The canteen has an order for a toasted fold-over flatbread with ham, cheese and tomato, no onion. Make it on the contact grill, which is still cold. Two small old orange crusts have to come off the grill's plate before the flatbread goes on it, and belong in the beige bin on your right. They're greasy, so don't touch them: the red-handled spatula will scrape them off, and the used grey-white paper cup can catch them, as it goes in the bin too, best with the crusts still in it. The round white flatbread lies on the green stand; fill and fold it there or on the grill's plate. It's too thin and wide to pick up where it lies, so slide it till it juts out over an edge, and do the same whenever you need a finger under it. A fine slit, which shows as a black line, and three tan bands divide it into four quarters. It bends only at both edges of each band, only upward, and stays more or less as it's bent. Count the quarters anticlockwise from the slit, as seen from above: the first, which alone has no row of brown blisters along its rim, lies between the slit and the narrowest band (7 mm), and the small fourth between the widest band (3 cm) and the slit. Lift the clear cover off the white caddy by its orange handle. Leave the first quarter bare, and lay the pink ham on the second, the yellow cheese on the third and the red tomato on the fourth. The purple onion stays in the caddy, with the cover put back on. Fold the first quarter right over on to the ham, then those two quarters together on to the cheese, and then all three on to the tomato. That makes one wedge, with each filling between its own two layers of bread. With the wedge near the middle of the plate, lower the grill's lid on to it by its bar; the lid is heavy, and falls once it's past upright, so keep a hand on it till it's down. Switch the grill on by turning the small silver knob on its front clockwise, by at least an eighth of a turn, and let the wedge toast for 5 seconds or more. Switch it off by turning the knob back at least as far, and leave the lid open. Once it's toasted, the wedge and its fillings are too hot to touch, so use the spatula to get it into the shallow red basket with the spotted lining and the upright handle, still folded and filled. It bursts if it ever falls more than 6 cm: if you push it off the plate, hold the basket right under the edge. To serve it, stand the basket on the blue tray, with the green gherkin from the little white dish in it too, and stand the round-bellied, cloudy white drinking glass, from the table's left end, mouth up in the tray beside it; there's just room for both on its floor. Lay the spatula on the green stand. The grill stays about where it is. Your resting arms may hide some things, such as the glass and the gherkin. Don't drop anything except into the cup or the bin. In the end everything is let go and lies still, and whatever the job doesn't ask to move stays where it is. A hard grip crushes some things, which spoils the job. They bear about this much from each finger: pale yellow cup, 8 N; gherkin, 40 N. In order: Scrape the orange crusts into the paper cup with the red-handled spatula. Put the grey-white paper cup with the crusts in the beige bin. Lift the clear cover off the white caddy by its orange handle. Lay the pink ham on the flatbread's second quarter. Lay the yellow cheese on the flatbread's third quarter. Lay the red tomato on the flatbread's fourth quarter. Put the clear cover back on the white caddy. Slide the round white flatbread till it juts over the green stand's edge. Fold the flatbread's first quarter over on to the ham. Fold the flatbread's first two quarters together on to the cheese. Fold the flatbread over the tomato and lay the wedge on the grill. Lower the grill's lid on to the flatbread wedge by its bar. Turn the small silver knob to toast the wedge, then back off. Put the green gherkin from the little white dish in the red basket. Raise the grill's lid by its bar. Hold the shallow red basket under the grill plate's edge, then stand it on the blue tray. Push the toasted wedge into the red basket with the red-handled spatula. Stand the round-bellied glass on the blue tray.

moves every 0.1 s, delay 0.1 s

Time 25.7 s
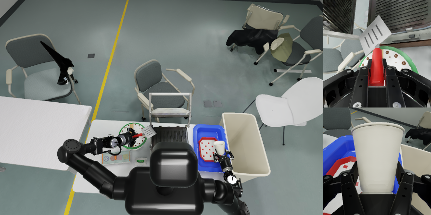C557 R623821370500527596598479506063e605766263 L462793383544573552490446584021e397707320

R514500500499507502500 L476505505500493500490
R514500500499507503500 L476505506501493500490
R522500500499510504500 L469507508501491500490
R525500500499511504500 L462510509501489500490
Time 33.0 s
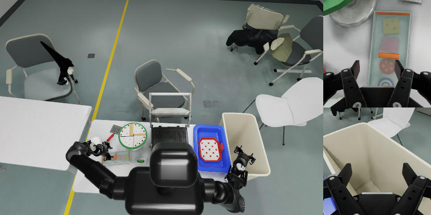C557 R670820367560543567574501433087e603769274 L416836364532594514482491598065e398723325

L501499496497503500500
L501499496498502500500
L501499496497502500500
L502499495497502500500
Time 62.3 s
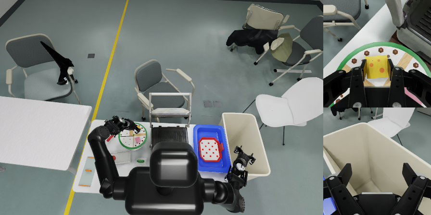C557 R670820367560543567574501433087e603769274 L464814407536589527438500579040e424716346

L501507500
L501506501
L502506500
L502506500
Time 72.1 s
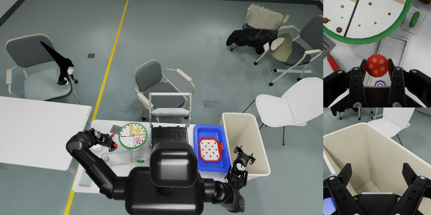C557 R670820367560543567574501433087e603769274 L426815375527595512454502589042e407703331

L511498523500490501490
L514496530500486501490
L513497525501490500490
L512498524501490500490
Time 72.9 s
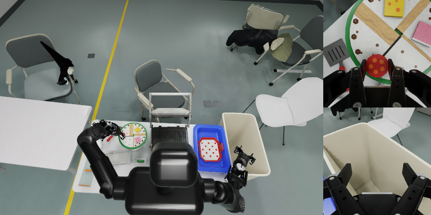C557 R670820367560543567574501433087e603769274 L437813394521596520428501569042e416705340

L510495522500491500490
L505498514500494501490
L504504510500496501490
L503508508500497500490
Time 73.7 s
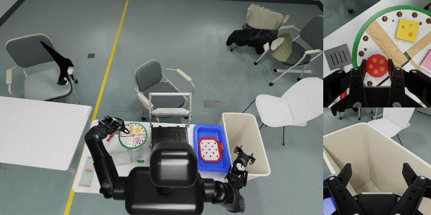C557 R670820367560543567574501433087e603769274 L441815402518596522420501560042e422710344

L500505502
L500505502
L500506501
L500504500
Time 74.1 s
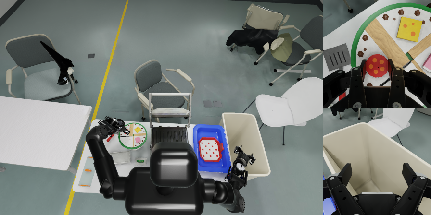C557 R670820367560543567574501433087e603769274 L442817402518596522420501560042e422711344

L499501501500500500514
L499500501501500500513
L500500501500500500511
hold
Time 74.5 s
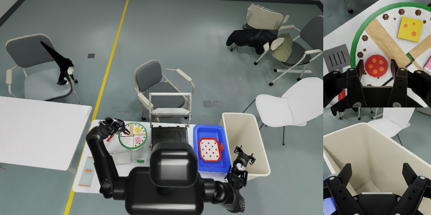C557 R670820367560543567574501433087e603769274 L441818402518596523420501560054e422712344

hold
hold
hold
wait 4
L491489492500499500513
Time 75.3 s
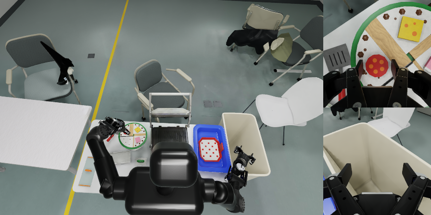C557 R670820367560543567574501433087e603769274 L441818403518596523420501560054e421711343

L482479483500498499513
L473485482502496499508
L470496483502494499500
L469504479500494500500
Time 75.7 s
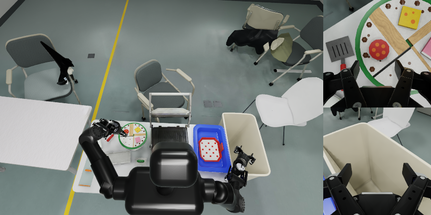C557 R670820367560543567574501433087e603769274 L433814395519595523417503556066e414706339

L470506480501494500500
L471508479501494499500
L471510477500494499500
L472512476500494500500
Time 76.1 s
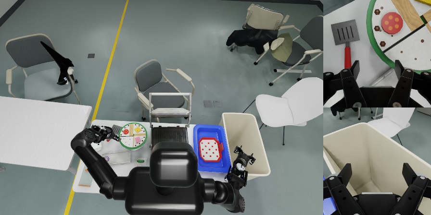C557 R670820367560543567574501433087e603769274 L421817386518595525413504550066e407706333

L473514477500493500500
L473515476500493500500
L474515475500494500500e484509483
L475516475500494500500e485510484
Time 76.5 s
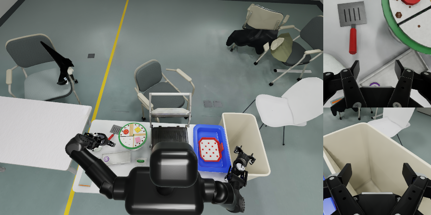C557 R670820367560543567574501433087e603769274 L411822378517595526410504543066e401709328

L474517474500493500500
L474517473499493501500
L474516473500493501500
L475515474500494501500
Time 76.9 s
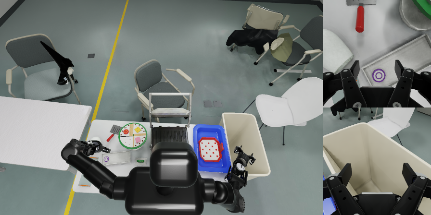C557 R670820367560543567574501433087e603769274 L402828368515595528406505535066e397712323

L474514472500494501500
L474513473500494501500
L474512471500493501500
L476511471500494501500
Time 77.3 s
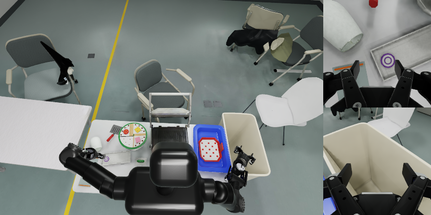C557 R670820367560543567574501433087e603769274 L392834358512595530404503527066e394715319

L476510470500494501500
L475509470500494501500
L475508469499494501500
L478507471499494501500
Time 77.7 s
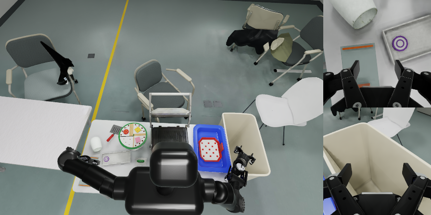C557 R670820367560543567574501433087e603769274 L382837347508595531402502519066e392718315

L482506475500495501500
L485505480500496501500
L491502488
L493501491e497502492
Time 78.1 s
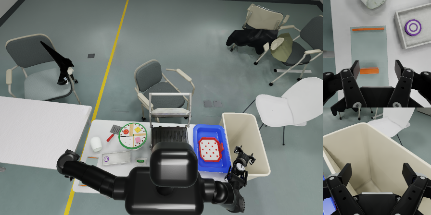C557 R670820367560543567574501433087e603769274 L376839340505595531401501514066e390720312

L493501491501498500500
L491502486
L493502490
L495501495500499500500
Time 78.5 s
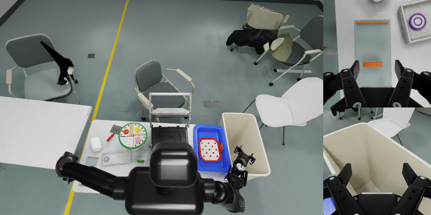C557 R670820367560543567574501433087e603769274 L374840337505594532401501512066e390721310

L496501495
L497501496500499500500
L497501496
L497501496500499501500
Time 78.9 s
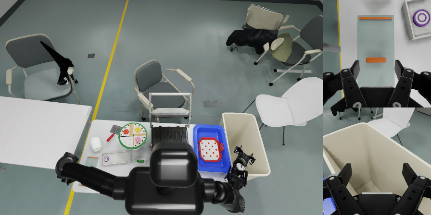C557 R670820367560543567574501433087e603769274 L372840335505595532401501510066e389722310

L498500498
hold
hold
L498500500
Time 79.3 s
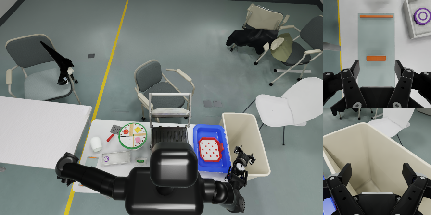C557 R670820367560543567574501433087e603769274 L372840334504595532400501510066e390723310

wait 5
L500507502
L500514505
L502516505
L504515503
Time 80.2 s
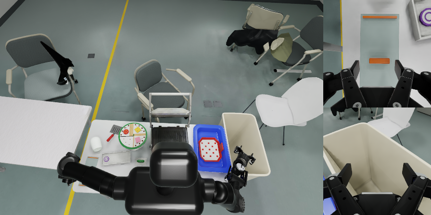C557 R670820367560543567574501433087e603769274 L371844336502595532400499509066e390726312

L504512502
L504507501
L503506502
L503506503
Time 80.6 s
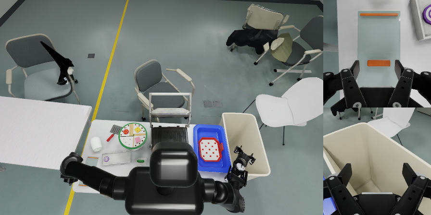C557 R670820367560543567574501433087e603769274 L371848337502595532400499509066e391730313

L503506502
L503506501
L503506502
L503506502
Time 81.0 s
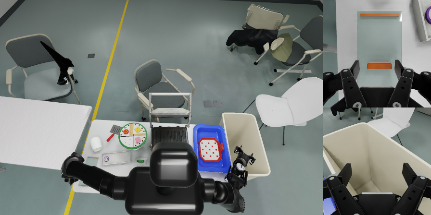C557 R670820367560543567574501433087e603769274 L371850337503595532400499509066e392732314

L503504501
L503503500500500499460
L503501500500500499460
L503500500500501499460
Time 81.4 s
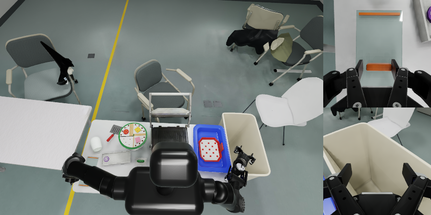C557 R670820367560543567574501433087e603769274 L371851338503595532400500509045e392734314

L502500501500501499460
L502500501500500499460
L501500500500500499460
hold
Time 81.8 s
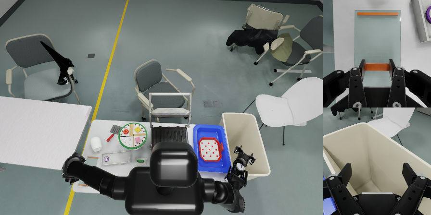C557 R670820367560543567574501433087e603769274 L371851338503595532400500509045e392734314

hold
hold
hold
L503482500
L505464500500502500490
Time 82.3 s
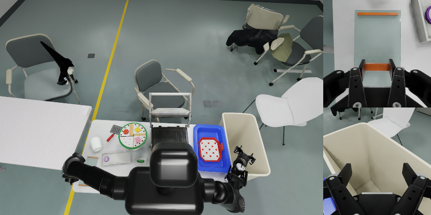C557 R670820367560543567574501433087e603769274 L374849336506595531401502511045e392731313

L508466508502508502490
L517477512503515501490
L524488510502518500490
L522494509502517501490
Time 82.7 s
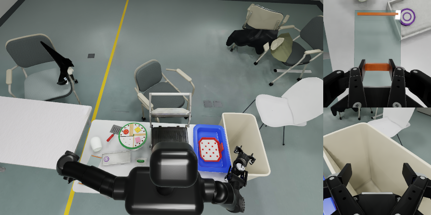C557 R670820367560543567574501433087e603769274 L381839337511595529405502530045e390721312

L524497509502518500490
L525498509501518500490
L524498511501518501490e501497503
L525498513502519500490e502497504
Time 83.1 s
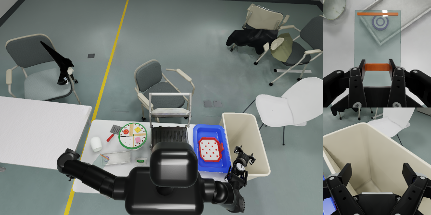C557 R670820367560543567574501433087e603769274 L392839339519595526416502555045e391719314

L522498513502518500490
L523499514501518501490
L524499518501518501490
L523499519501519500490
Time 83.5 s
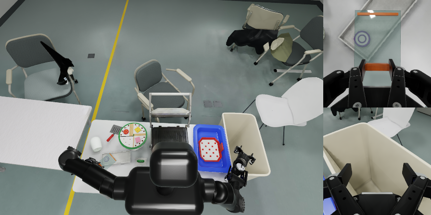C557 R670820367560543567574501433087e603769274 L401839343525595520434501575045e393719318

L523499520501519500490
L522499521501519500490
L523500522500520500490
L523500523501520500490
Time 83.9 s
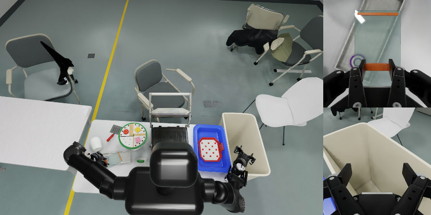C557 R670820367560543567574501433087e603769274 L410839350530595512457502590045e398720325

L524500523501519500490
L521500521501518500490
L514499515501512500490
L511502511500509500490
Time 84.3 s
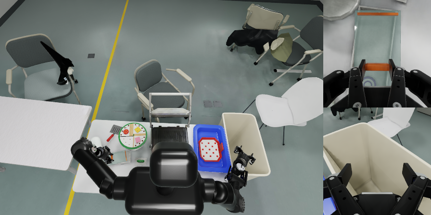C557 R670820367560543567574501433087e603769274 L418839357532595506479501598045e403722332

L510504511500509500490
L509504509501507500490
L504507503500503500490
L502509502
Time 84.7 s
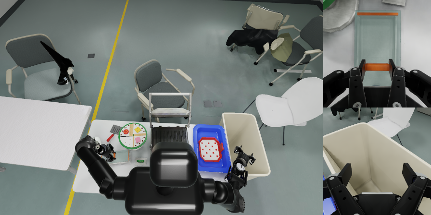C557 R670820367560543567574501433087e603769274 L421841360532595503488501599045e406724335

L501509501500501500490
L501505500
L501503500
L500504501
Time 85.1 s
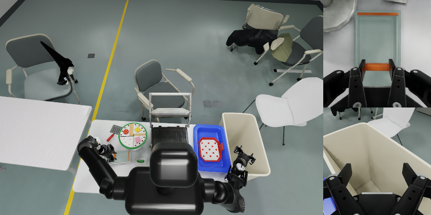C557 R670820367560543567574501433087e603769274 L421843360532595502488502599045e407727335

L500505502
L500506501
L501506501
L500503501501500500522
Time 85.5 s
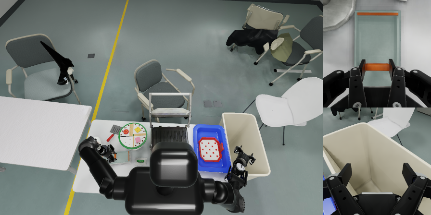C557 R670820367560543567574501433087e603769274 L421845360532595502488502599045e408728336

L500501502501500500522
L500500502501500500519
hold
hold
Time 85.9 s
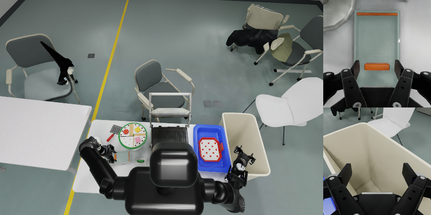C557 R670820367560543567574501433087e603769274 L422846360532595502488501599065e408729336

hold
hold
hold
hold
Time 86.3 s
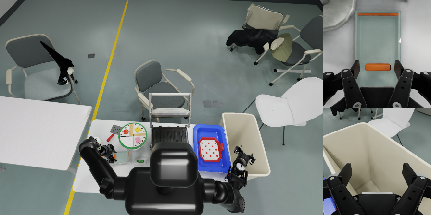C557 R670820367560543567574501433087e603769274 L422846360532595503488501599065e407726335

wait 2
L497482500
L494464500500499499500
L496456508502491498500
L499457513502484497500
L503462514502482495500
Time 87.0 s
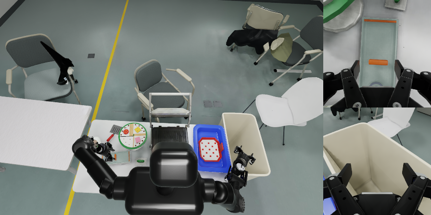C557 R670820367560543567574501433087e603769274 L421831362534594507477500597065e403716331

L504466513503482495500
L505469512503481496500
L505469515503481496500
L508471518503482495500
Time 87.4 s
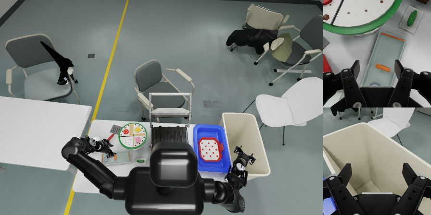C557 R670820367560543567574501433087e603769274 L423818367536591519452500588065e398707323

L510473521503482496500
L515478525503483496500
L519482528503484496500
L515490519502490498500
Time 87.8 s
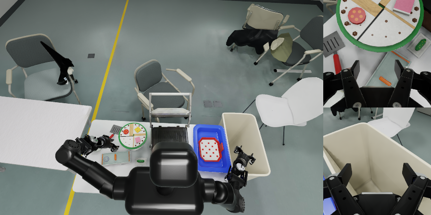C557 R670820367560543567574501433087e603769274 L428809377534588532431500572065e397704320

L518496519501493499500
L521500525501492499500
L524502526501493498500
L513504514500496499500
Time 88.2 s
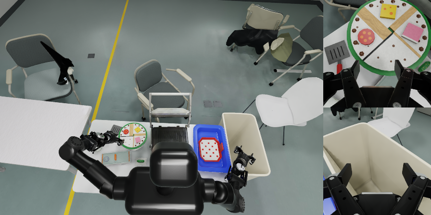C557 R670820367560543567574501433087e603769274 L437808387532587539423500563065e401704325

L514505515500496500500
L519505523500494500500
L525506526500494499500
L515505515500497500500
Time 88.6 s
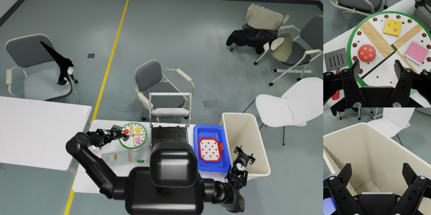C557 R670820367560543567574501433087e603769274 L444809395529586542418501557065e406707332

L515505515500497500500
L518505523501494500500
L524506526501494499500
L516506514500497500500e510512510
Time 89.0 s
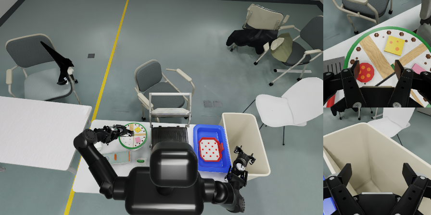C557 R670820367560543567574501433087e603769274 L451810404527585546413500550065e412710338

L516505515500497500500
L516506520500494499500
L520505521500495499500
L516506516500496500500
